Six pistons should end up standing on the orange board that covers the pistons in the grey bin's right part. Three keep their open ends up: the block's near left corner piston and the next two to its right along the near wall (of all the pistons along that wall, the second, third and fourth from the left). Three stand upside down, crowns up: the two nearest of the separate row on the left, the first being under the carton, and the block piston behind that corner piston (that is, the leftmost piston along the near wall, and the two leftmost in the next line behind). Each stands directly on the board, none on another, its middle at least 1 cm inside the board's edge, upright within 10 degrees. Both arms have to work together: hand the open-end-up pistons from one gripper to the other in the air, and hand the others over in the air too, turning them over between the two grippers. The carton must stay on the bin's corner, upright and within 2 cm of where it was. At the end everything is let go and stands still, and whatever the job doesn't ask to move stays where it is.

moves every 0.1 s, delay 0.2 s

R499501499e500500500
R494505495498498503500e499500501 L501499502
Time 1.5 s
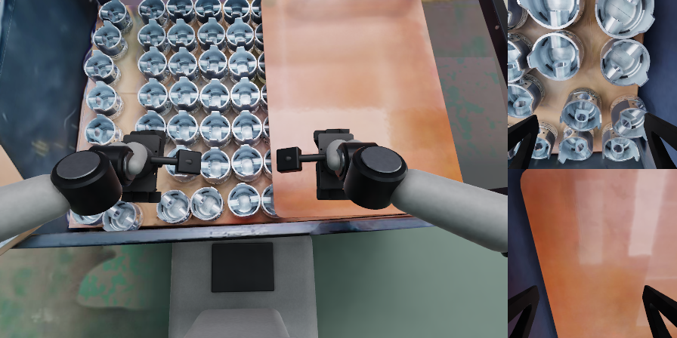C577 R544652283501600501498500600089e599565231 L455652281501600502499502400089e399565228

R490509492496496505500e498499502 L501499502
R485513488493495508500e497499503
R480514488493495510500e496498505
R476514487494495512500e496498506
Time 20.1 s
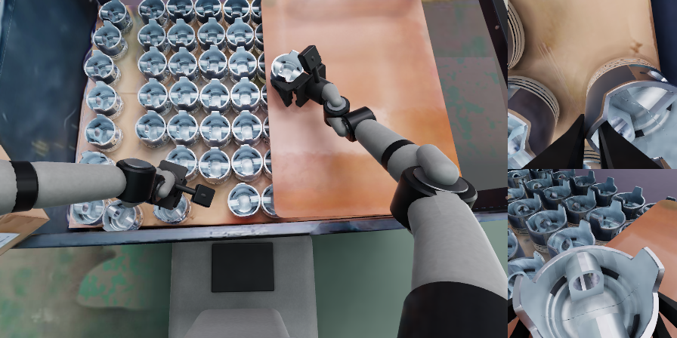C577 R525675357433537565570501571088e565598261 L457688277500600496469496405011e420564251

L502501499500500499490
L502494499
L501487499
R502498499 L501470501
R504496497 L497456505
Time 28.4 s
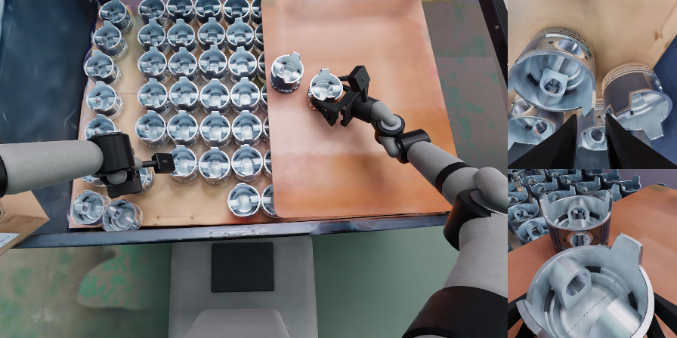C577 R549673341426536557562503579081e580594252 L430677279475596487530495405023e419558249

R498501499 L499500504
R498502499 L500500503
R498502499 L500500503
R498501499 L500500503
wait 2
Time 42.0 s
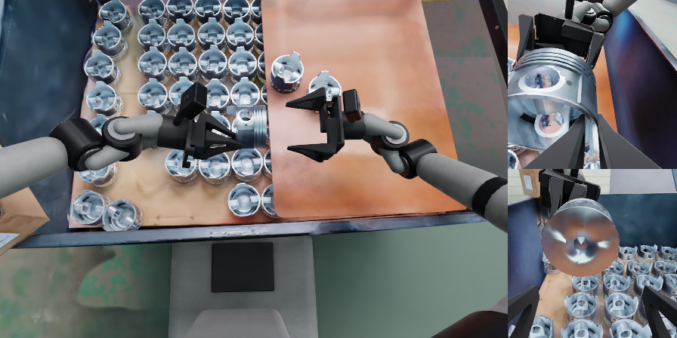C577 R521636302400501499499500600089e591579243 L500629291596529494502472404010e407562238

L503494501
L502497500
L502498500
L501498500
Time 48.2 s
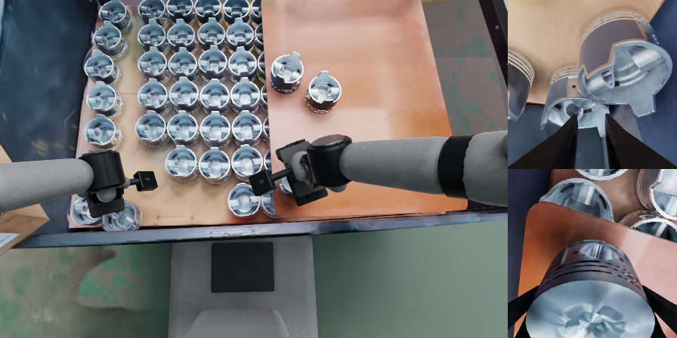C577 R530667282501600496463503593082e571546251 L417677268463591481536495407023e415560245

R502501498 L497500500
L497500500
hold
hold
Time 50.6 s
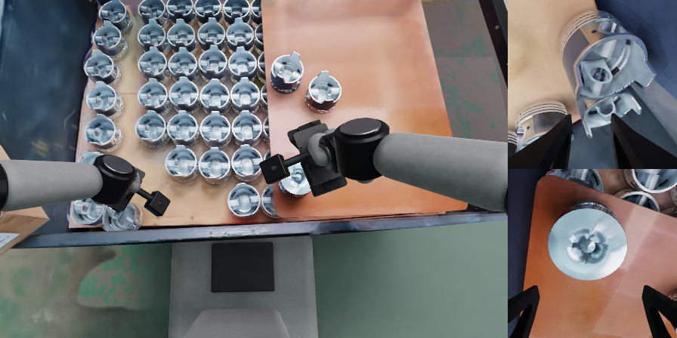C577 R536651285501600498464503593088e576538240 L423676271455587479469463412032e421554248

R499501498
hold
hold
hold
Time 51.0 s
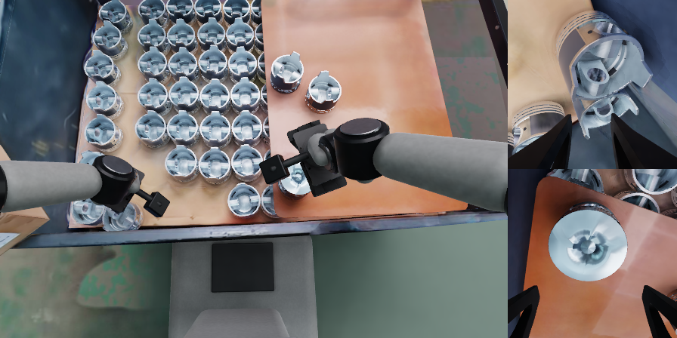C577 R535651285501600497464503593088e576538240 L423676270454586478470462413032e421555248

L500506500
L500512499
L501518500
L503519502e493521502
L500500500500500500500
L500500500500500500500
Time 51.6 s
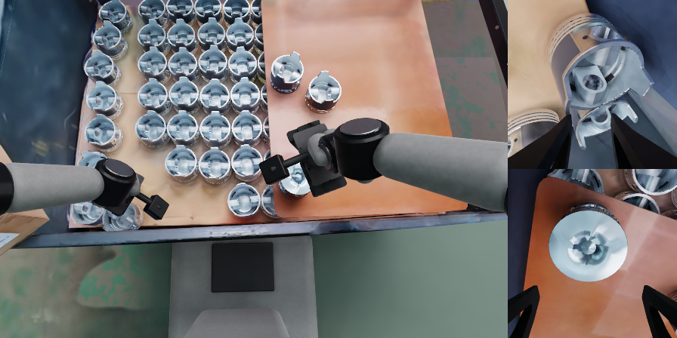C577 R535651285501600497464503593088e576538240 L422680270454586478470462413032e420557249

L496497503
L499501505
L502501501
L502501501
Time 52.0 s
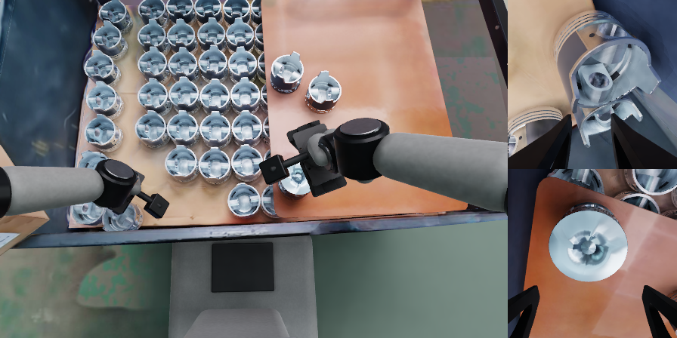C577 R535651285501600497464503593088e576538240 L422679269453586478471461413033e419559248

L505501506501500501509
L508501510502500503509
L507506509502501502505
L504510503
L500513498e494515500
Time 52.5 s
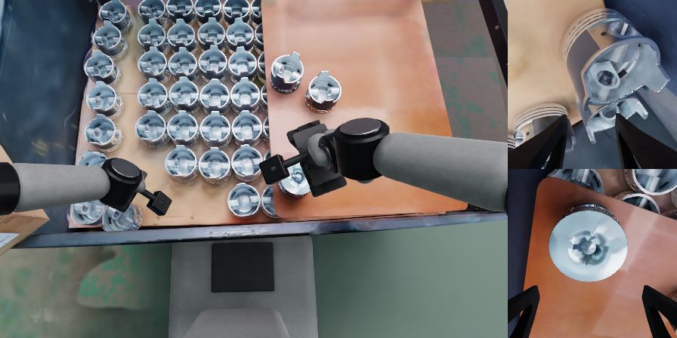C577 R535651285501600497464503593088e576538240 L424680272451585480471462412040e420560250

L501513498e493516499
L498513495
L497513494
L497509498
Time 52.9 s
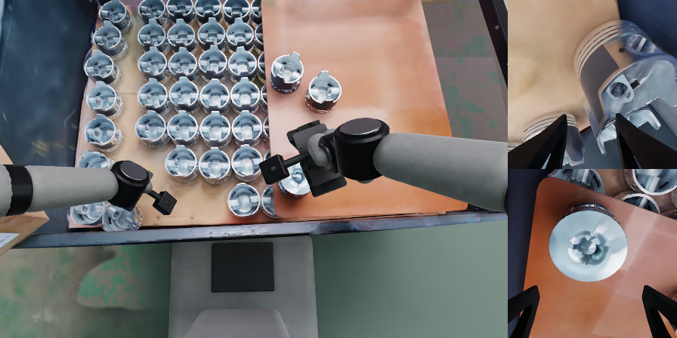C577 R535651285501600497464503593088e576538240 L424685271451585479470462412040e419565251

L499507500
L502504506501500500492
L504502512501500500492e498507500
L507501517501501499485e499506501
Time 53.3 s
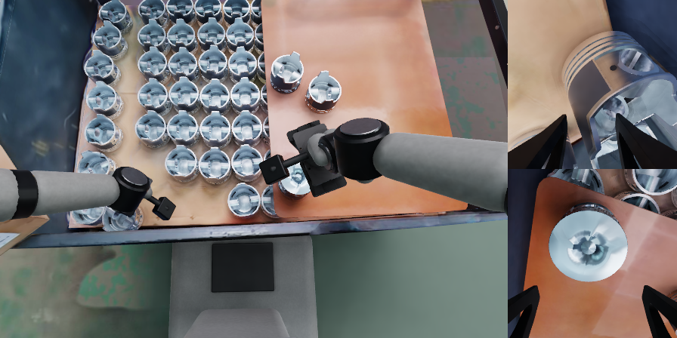C577 R535651285501600497464503593088e576538240 L423688269451584478472461412037e419568251

L506501514500500499490
L502501508500500500473
L504500506501500500478
L503501502500500499490
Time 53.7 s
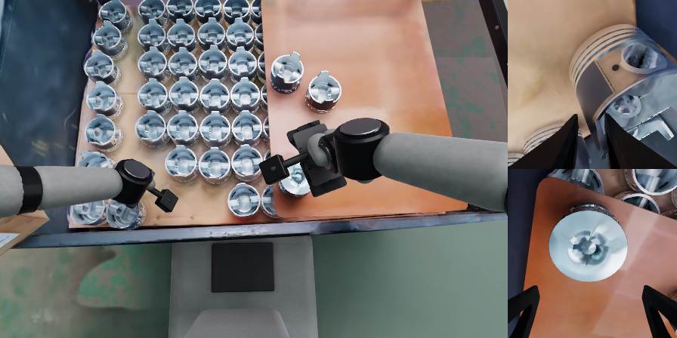C577 R535651285501600497464503593088e576538240 L424688275451585479472462412011e419570251

L502501501500501499490
L502501501500500500490
L502500501
L502500502
L502497503
L502493504
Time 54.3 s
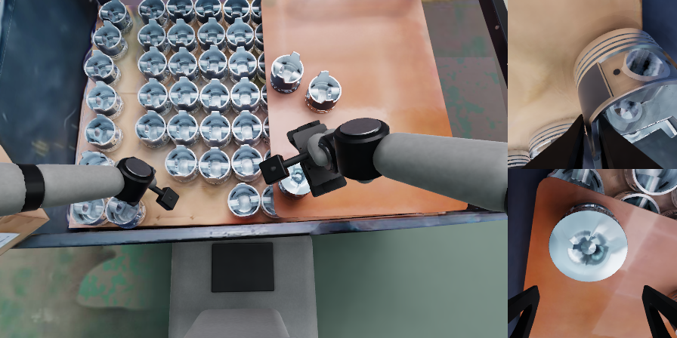C577 R535651285501600497464503593088e576538240 L424688275451584479472462412011e419569252

L503487506
L502482508
L501486506
L499493502
L497497498
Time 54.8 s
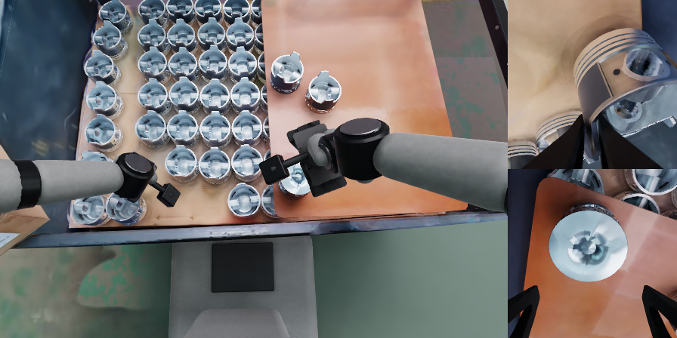C577 R535651285501600497464503593088e576538240 L426684278451585481470463412011e420567252

L498498497
L498498497
L498498499
L498498500
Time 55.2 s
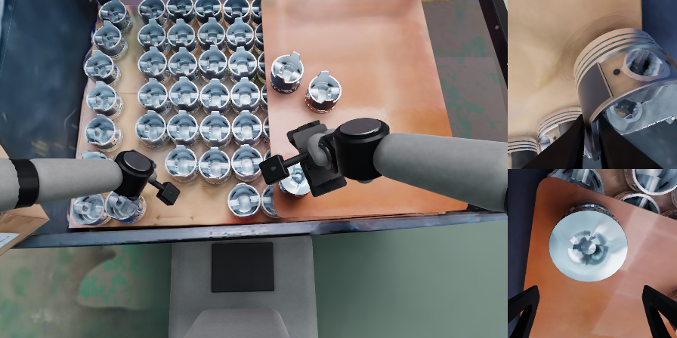C577 R535651285501600497464503593088e576538240 L426684278451585480471462412011e420567251

hold
hold
hold
hold
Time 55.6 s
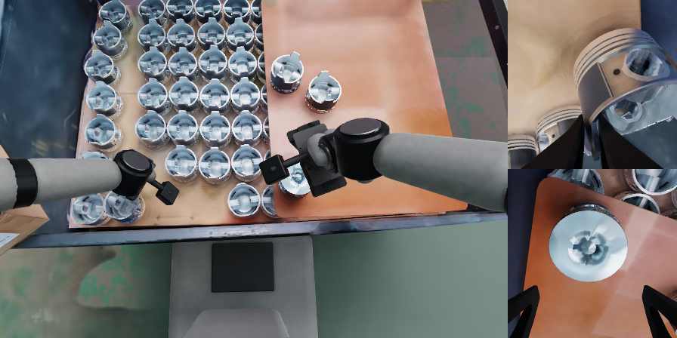C577 R535651285500600497464503593088e577539240 L426683278451585480471462412011e420565251

R496500502501502504500 L501495501
R492499504501503507500 L503490504
R484499509502506514500 L506477509
R477500511502509520500 L509467513
R476501514502511523500 L515464520503497500490
R476501514502512524500 L519467525505493500490
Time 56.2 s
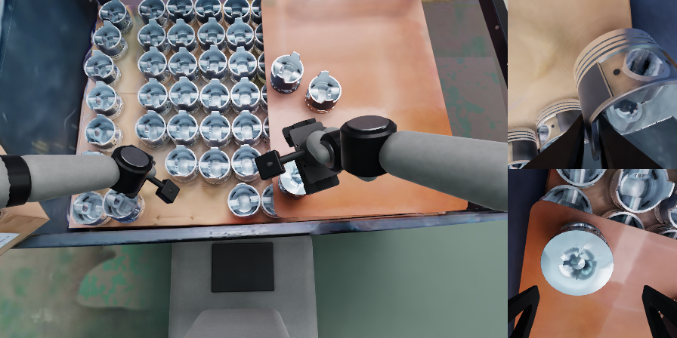C577 R526650288478598500471494596088e581542239 L428674280451584478472461412011e420561251

R475501514502512524500 L527474527506488500490
R476501513501511523500 L532480528506484501490
R476501513501511523500 L536483530507483501490
R475501514502512524500 L536484528507483501490
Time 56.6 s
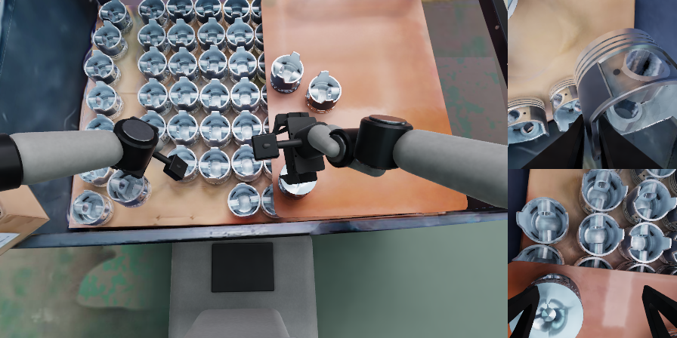C577 R516650292450586506487485598088e585549240 L437664289454585476487467407011e424557253

R475502513501512524500 L536485527506483500490
R476503512501511524500 L537485527506483500490
R475502514501511524500 L536485527507482501490
R474503513501511523500 L537485527507482501490
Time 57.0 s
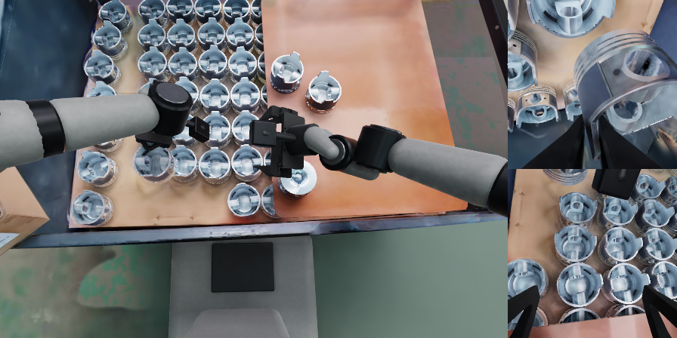C577 R504649298424563518508482598088e588561243 L449657301459587472513476404011e434560260

R472501512501510523500 L537485526506483500490
R473502510501509523500 L537486525506484500490e544500511
R482503508500507516500 L528490518505489500490e538498506
R488504504499505510500 L520491514505494501490
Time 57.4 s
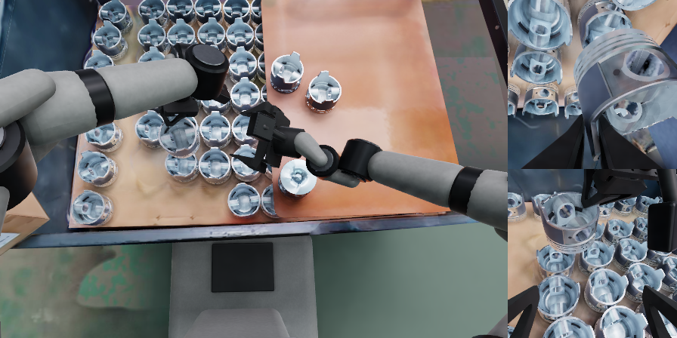C577 R493649303411532531528486595088e587575247 L464650312468589469540483410011e447562265

R495501503500503505500 L508496507503497502490
R498499504 L502499503
R500500502
R500500503
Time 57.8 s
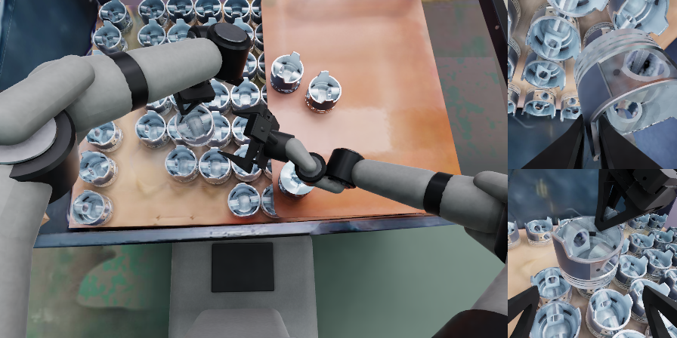C577 R490649304410527533532489594088e586581248 L467649315468590470543486411011e454561266

R500500503
R500499503
hold
hold
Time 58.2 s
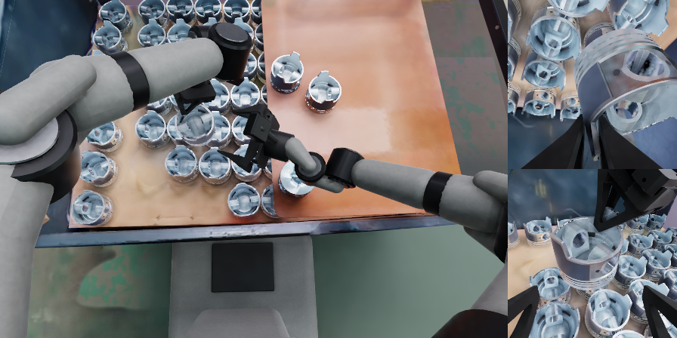C577 R490649304410526534532489594088e586582249 L467649315467590471544487411011e454561266

hold
R488502503498500500500
R474505505497500500500
R466506507
R467509507
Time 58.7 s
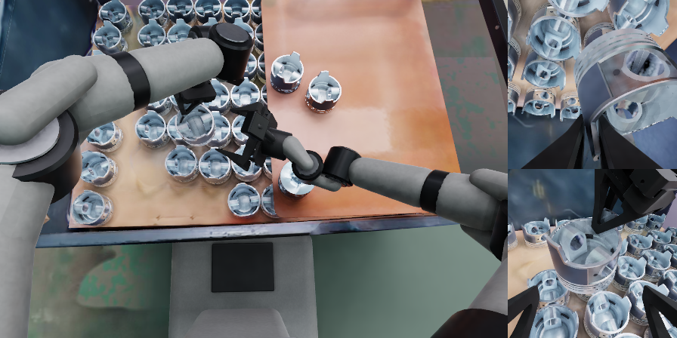C577 R486649306410527534533490594088e584583250 L467649315467590471544487411011e454561266

R474510508
R477509507
R483507504
R487505503
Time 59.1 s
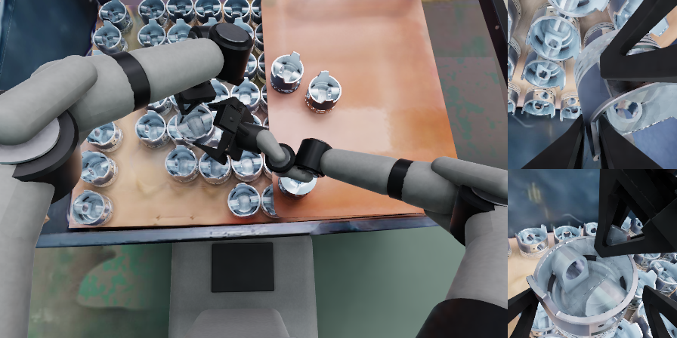C577 R474652310410526534532490594088e577589255 L467649315467590471544487411011e454561266

R494504501500500500479
R499503500500500500479
R502503500499500500488
R502503500499500499488
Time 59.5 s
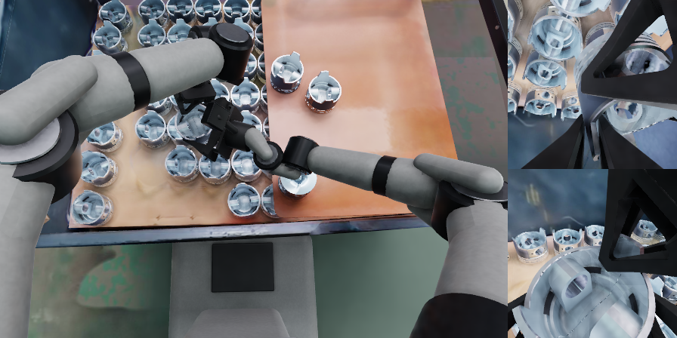C577 R471653310409526533532491594080e574591257 L467649315467590471544487411011e454561266

R502503501500500499488
R502502501
R502502501
R502502501
R501501501
R501501500
L500500500500500500515
L500500500500500500515
L500500500500500500512
R496495498
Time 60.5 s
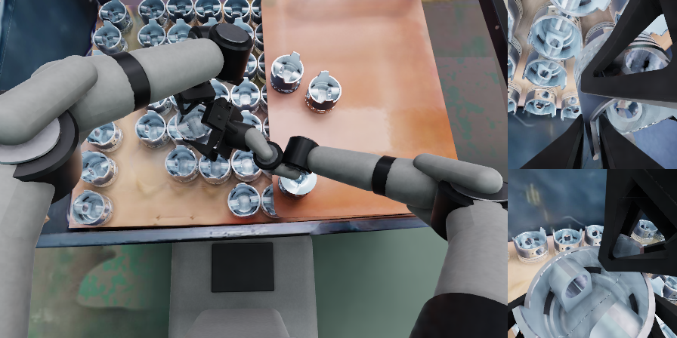C577 R472655310410528534533491594080e574592257 L467649315467590471544487411023e454561266

R496493499
R497494499
R497495500
R498496501 L499498500
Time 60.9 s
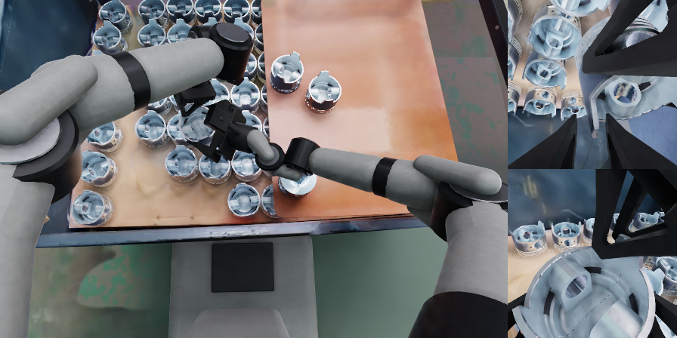C577 R472655310410528533533492594080e575592257 L467648315467590471544487411024e454561266

R499497501 L499495500
R499498500 L501489499
L500484498
R508499500499499500490 L498480497e504480494
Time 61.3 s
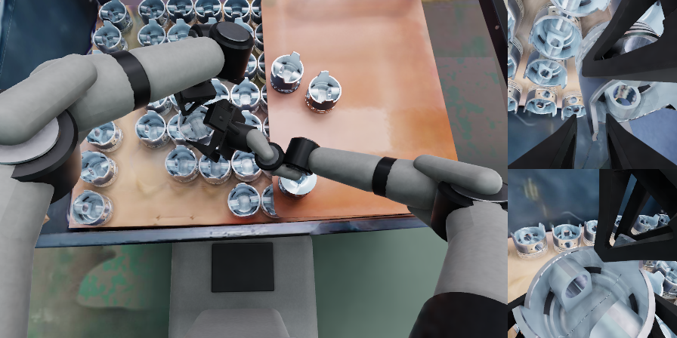C577 R472655310410527534532491594080e575591256 L468646315467590472543488411024e455558265

R517498500499497499490 L497479497e505478493
R538496501498495498490 L498479502
R554495502496493497490 L499480501
R565495503496492497490 L487491493
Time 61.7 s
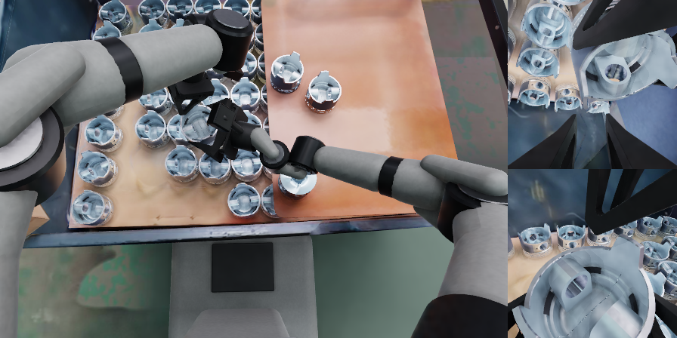C577 R480653309408529525525494597080e580587254 L468637314467590471545488411024e454552263

R567494504496492497490 L473499488500499501500
R568495504495492496490 L454511484501497502500e470493491
R570495504495492496490 L443519479501496503500e463497490
R564499503496492497490 L439523477502496503500
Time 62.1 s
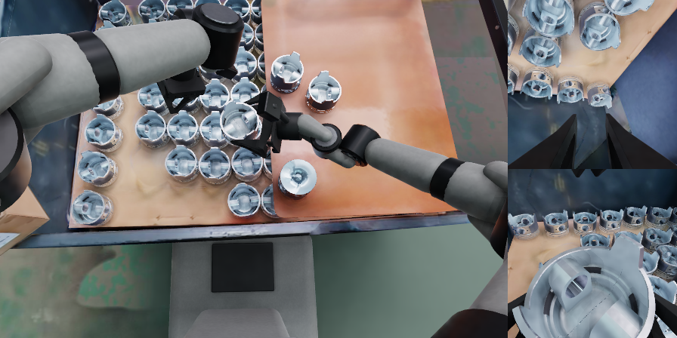C577 R505649309406533509510500600080e587579248 L456639308466589471546489412024e446549260

R559504502497493497490 L441526477502496502500
R540526500497496498490 L442533475500495502500
R523544498497499499490 L445538475500495502500e469514490
R507554492496499499490 L450542475500496501500e473517491
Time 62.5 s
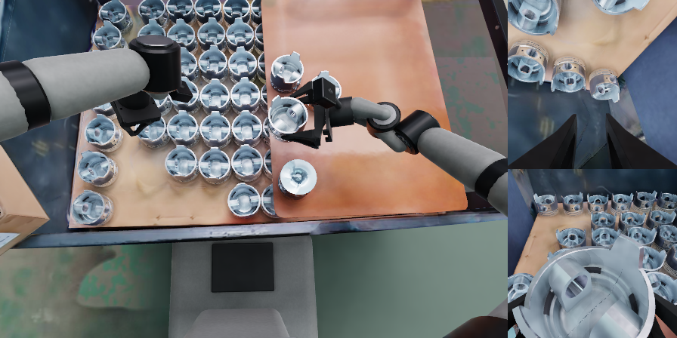C577 R525649312407536501501500600080e590579246 L436647300464589472550493414024e433552256

R498551490497498500490 L452543477501497501500
R496536495 L453543478501497501500
R498523500 L455544478500497501500
R500514499 L467539483
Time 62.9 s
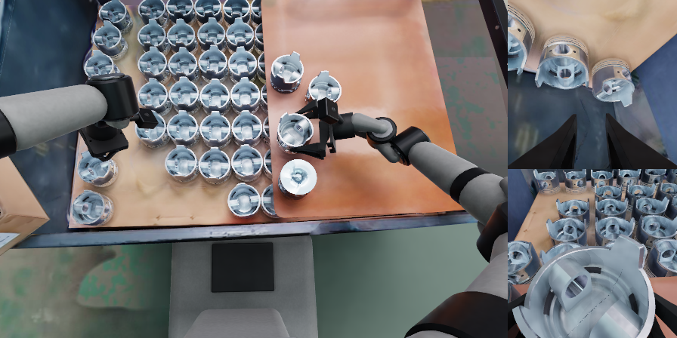C577 R527669309407537499500504600080e586590248 L416666289464589470555494417024e422560252

R500509498 L477534488500499501500
R501505498 L490523495
R501504499 L498514500
R501503499 L502506504
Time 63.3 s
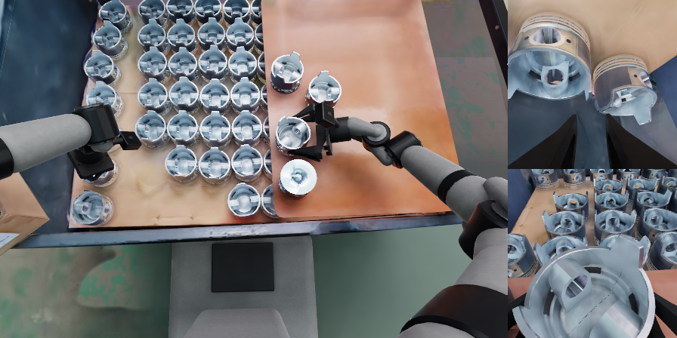C577 R526671309407536499500504600080e585594248 L407678283464587468557494418024e418567251

R501504499 L501502506
R501504499 L502501505
R501504498 L502501505
R501503498 L502501505
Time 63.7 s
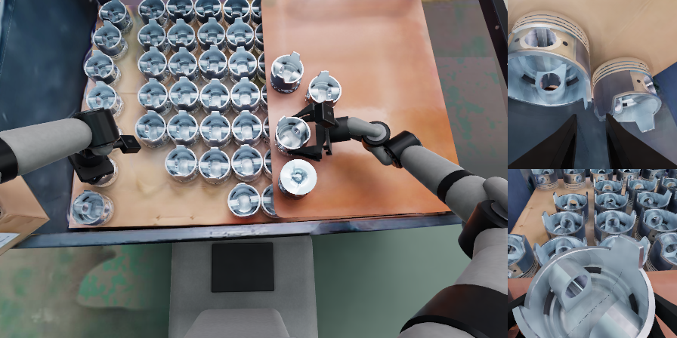C577 R526672309407536499500504600080e585594248 L407678283464588468558494418024e418568251

R501502499 L502501505
L502500503
hold
hold
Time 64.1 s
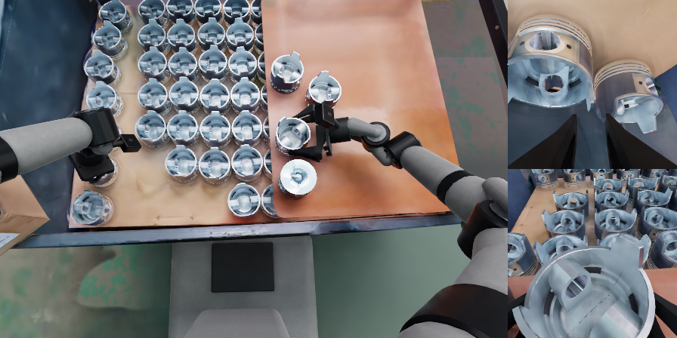C577 R527672309407537499500504600080e585594248 L407678284464588469557495418024e418568251

hold
R500501499499500500514 L498500500498503504505
R500501499499500500510 L495500500496506509505
R500501500500501500508 L497505497496505507500
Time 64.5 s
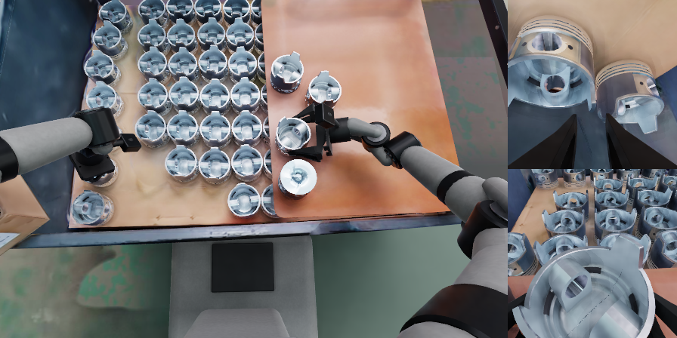C577 R527672309407536498500504600081e585594248 L407678286462588471555496417026e419569252

L499508496498501502500
R503499500 L497511495
R505497500 L497514495
R510492500 L499514498
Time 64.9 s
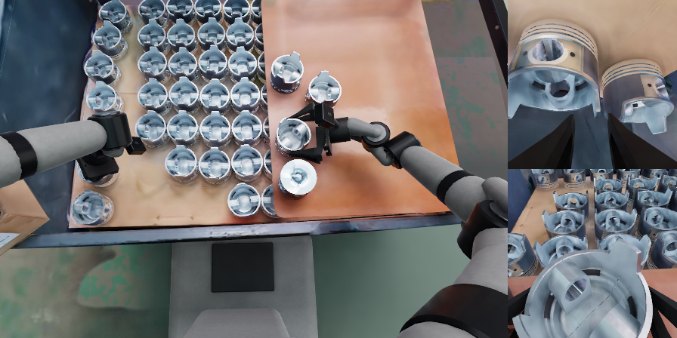C577 R527672309407536499500504600088e585593248 L406682284456584469552496415028e421572254

R515487501 L501514499
R521481501 L501513499
R521476500 L500511499
R523469500 L500506499499500500472
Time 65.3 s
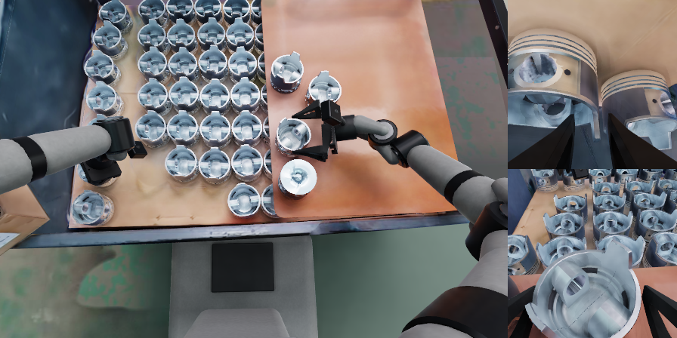C577 R531667310407536499500504600088e587590247 L406686284456584469552496415028e422576255

R523466500 L500502500500500500472
R519473500 L500500500500500500486
R513482500 L500500500500500500491
R506494498 L500496500500500500491
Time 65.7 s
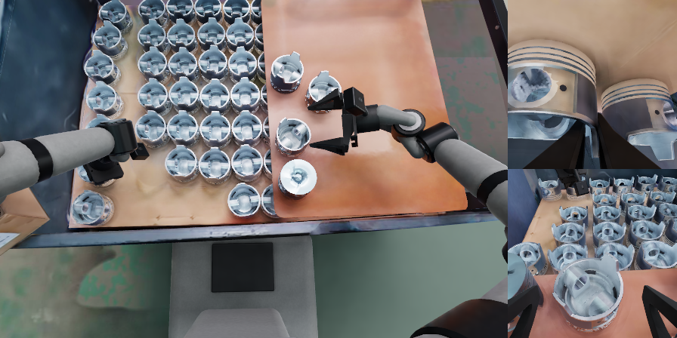C577 R539653311407536500501502600088e591582244 L406688284456584469552496415010e422577255

R502500497 L500492500500500500491
R501502497 L499486499
R501502498 L496481500
R501501498 L492485500
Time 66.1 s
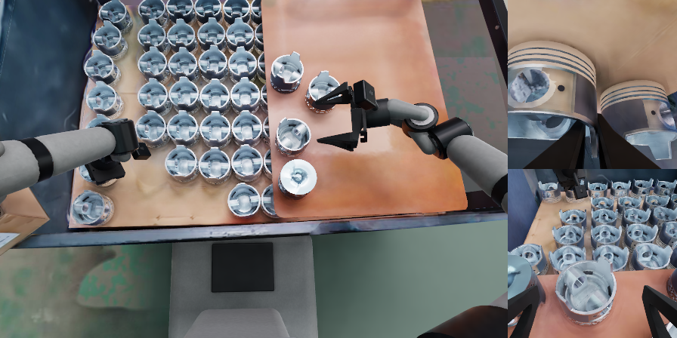C577 R540652311407536500500502600088e592580243 L408686285456585470550496413010e422576255

R501501498 L492492498
R501501498 L493496495
L494497495
L494497496
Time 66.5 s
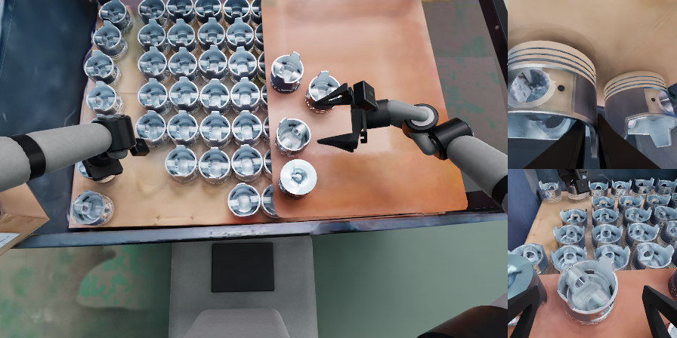C577 R540652311407536499500503600088e592580243 L408684286456585471550496414010e422574255

L495496498
L497497499
L498498500
hold
